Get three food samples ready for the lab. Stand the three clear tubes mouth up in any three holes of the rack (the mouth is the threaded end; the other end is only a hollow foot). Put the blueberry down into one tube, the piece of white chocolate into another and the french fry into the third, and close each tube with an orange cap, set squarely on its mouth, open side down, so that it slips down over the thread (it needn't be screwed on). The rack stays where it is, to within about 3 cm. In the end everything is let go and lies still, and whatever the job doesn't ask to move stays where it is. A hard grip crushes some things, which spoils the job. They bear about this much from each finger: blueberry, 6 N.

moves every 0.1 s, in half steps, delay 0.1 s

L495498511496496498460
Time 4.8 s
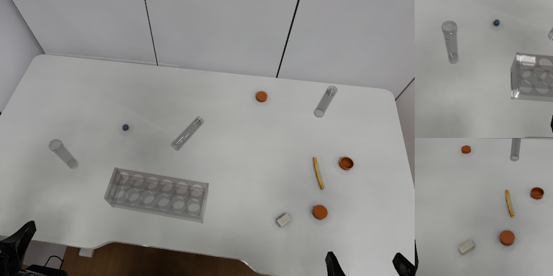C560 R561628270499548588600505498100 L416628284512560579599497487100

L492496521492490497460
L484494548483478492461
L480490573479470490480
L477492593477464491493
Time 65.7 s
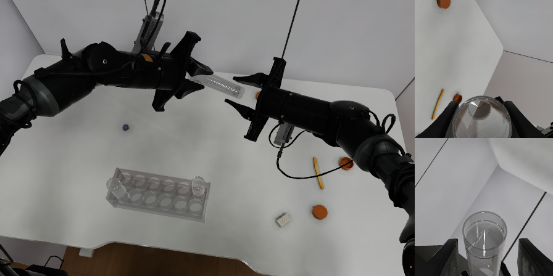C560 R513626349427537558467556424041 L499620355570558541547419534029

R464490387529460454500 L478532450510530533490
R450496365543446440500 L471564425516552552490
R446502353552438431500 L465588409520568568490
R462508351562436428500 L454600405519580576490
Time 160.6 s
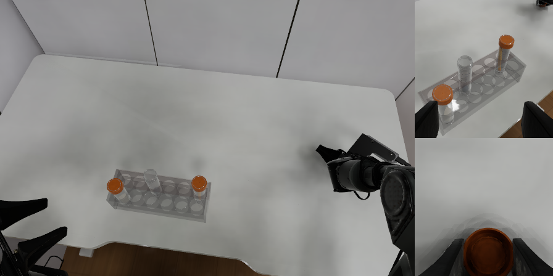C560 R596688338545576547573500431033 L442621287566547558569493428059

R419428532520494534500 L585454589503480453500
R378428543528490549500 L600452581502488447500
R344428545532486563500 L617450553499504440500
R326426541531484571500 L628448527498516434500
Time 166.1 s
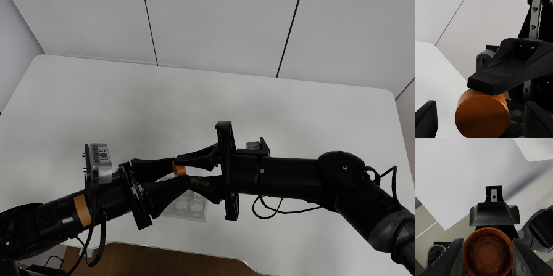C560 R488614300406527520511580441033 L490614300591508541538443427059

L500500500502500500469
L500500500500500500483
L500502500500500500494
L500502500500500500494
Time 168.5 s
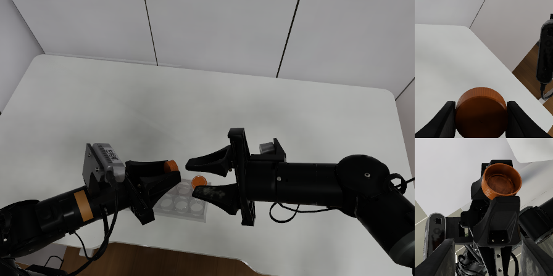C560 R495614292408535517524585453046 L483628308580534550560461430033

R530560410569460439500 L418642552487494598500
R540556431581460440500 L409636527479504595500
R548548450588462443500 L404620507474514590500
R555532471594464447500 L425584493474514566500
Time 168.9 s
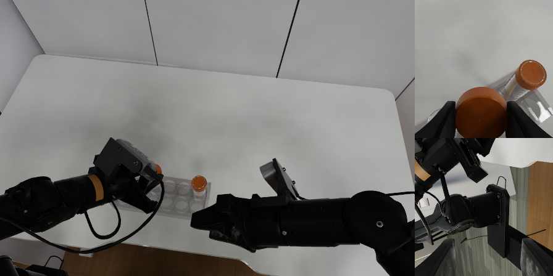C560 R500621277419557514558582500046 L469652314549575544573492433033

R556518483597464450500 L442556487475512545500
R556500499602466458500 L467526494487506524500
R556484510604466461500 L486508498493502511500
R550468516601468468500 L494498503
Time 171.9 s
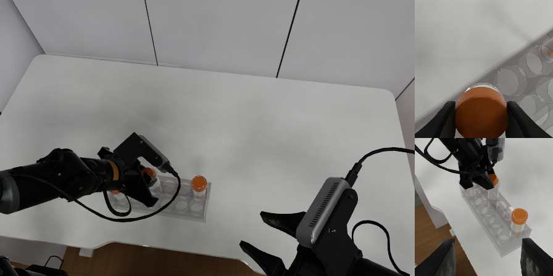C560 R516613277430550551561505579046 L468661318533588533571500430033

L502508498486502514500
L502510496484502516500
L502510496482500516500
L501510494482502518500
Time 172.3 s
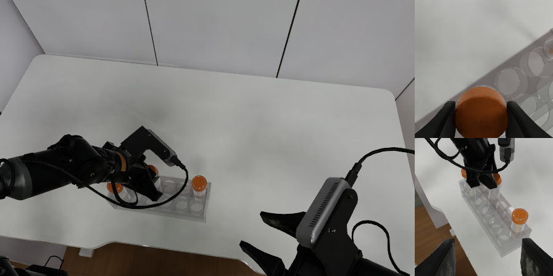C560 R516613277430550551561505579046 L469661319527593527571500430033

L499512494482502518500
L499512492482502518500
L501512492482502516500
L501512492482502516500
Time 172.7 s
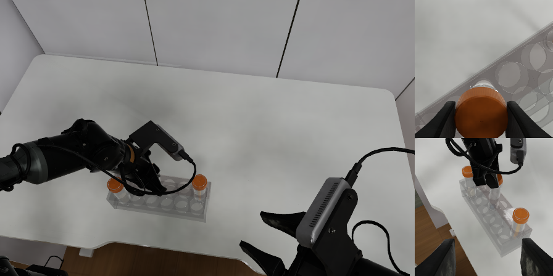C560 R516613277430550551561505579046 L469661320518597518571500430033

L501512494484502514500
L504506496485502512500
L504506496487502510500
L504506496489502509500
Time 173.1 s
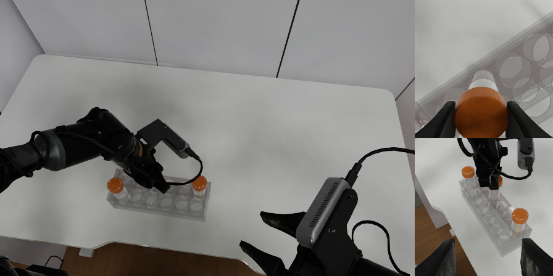C560 R516613277430550551561505579046 L469662320510599511571500430033

L504506496491502507500
L502508496494502503500
L501508494500502500500
L497508488
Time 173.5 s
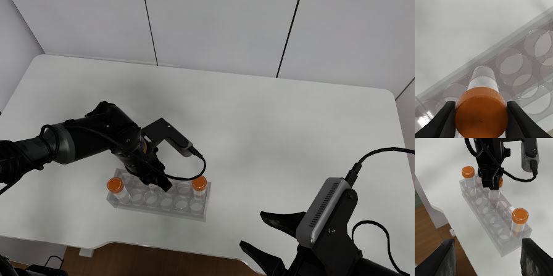C560 R516613277430550551561505579046 L469663320508599508572500430033

L492508483498502500500
L492506485
L497504488
L497504490
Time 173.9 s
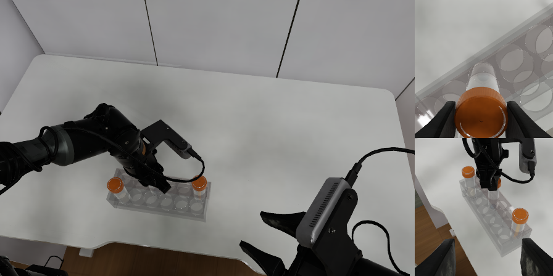C560 R516613277430550551561505579046 L468663319507599507571500430033

L497504490
L497504490
L497504490
L499504494
L502502496
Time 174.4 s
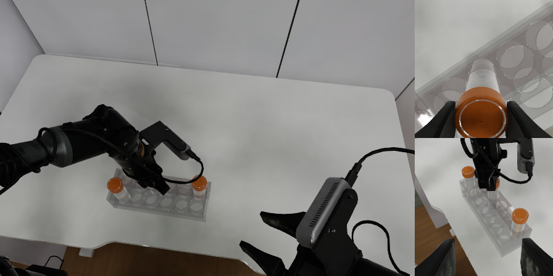C560 R516613277430550551561505579046 L468663318507599507571500430033

L502502496
L502502496
L502502496
hold
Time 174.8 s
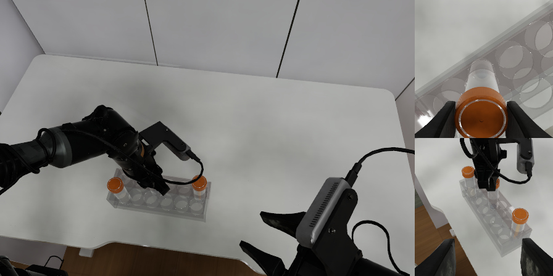C560 R516613277430550551561505579046 L468663318508599507571500430033

hold
L500502498500500500514
L500502498500500500513
L502500500500500500507
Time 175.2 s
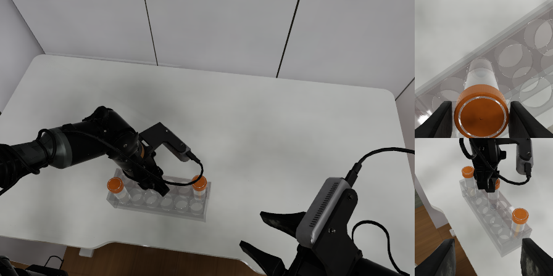C560 R516613277430550551561505579046 L467664317507600506571500429045

L505496505
L503496506
L503496506
L503496506
L503496506
L502484504
L500474502
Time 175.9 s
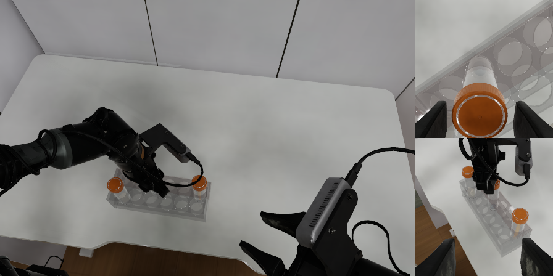C560 R516613277430550551561505579046 L468664318508599507571500429045

L493444493502500496500
L486418484505500493500
L472396465514500486500
L462386452522502479500
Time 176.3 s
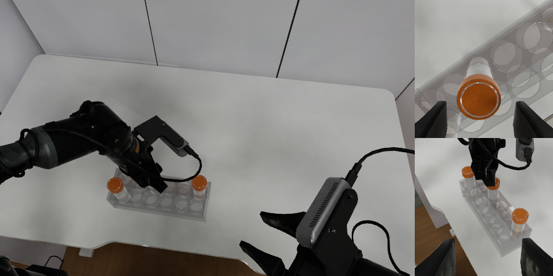C560 R516613277430550551561505579046 L467652317513598512571499429045

L450392435525504473500
L441404426527504471500
L434424419527504471500
L434436417529504470500
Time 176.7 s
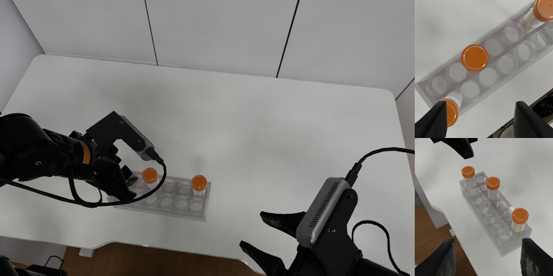C560 R516613277430550551561505579046 L459633307532590529570499428045

L434454419528504468500
L434466423528504468500
L437480431528502468500
L444488434528502466500
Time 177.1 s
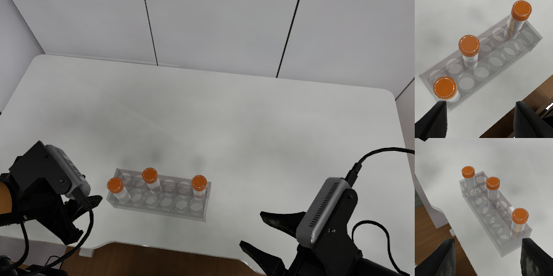C560 R516613277430550551561505579046 L449624293550575543567498426045

L447500444528502466500
L452508451528502468500
L468510466521502475500
L481510478516502482500
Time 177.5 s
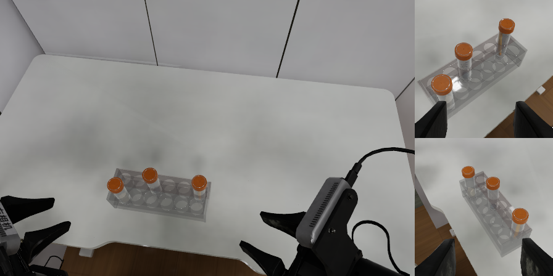C560 R516613277430550551561505579046 L440623284563556553565498424045

L491508489507500491500
L498508496
L500506500
L500506500
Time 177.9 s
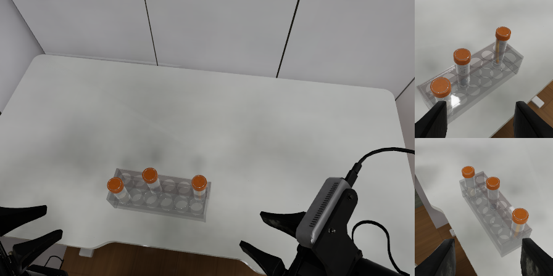C560 R516613277430550551561505579046 L439624282566552554565498424045

L500506502
L500506502
L500506502
hold
hold
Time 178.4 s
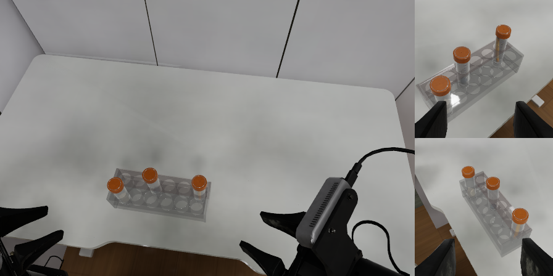C560 R516613277430550551561505579046 L439625282566552554565497424045

hold
hold
hold
hold
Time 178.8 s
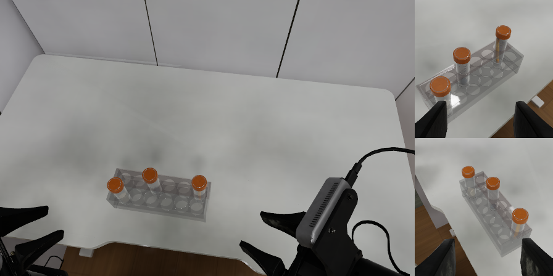C560 R516613277430550551561505579046 L439625283566552554565497424045

hold
hold
hold
hold
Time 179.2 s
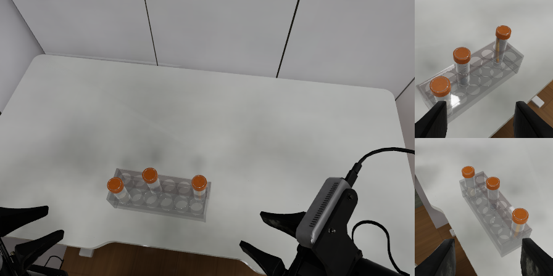C560 R516613277430550551561505579046 L439625283566552554565497424045

hold
hold
hold
hold
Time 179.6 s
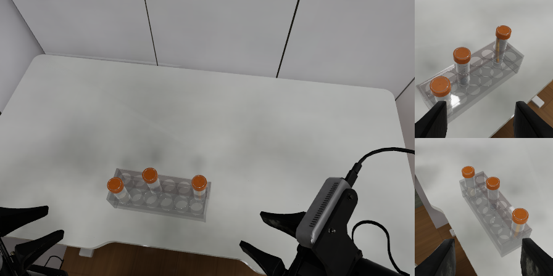C560 R516613277430550551561505579046 L439625283566552554565498424045

done
